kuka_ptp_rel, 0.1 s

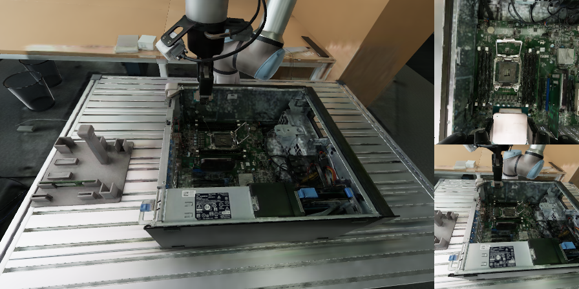R joints 50 -111 126 -105 -90 50, 334 -108 210, 1 -1 -100, 100 0 1, 45. Camera 740 -135 511, -62 12 -77, 9 99 8

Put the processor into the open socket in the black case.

PTP_REL {A1 0.16, A2 0.12, A3 -0.11, A4 0.16, A5 -0.13, A6 0.12}
GRIP(4.8)
